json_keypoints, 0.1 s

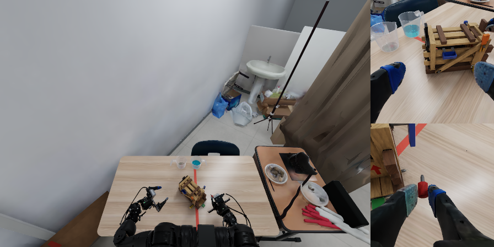R 300 -113 89, 79 36 -50, 48 -87 12, 11. L 282 219 185, 60 -78 -20, -79 -61 0, 79. Camera -109 75 1221, 70 2 -71, 3 -100 1
{"right": {"points": [205.2, -155.9, 148.5, 292.4, -98.9, 86.8, 307.3, -126.2, 90.7]}, "left": {"points": [210.3, 311.7, 209.6, 242.7, 188.5, 184.9, 321.2, 248.7, 185.2]}}

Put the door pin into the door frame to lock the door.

{"right": {"points": [192.5, -139.3, 173.4, 266.8, -66.1, 113.2, 279.7, -81.4, 113.8]}, "left": {"points": [210.3, 311.5, 209.7, 242.4, 188.1, 185.0, 321.5, 248.9, 185.4]}}
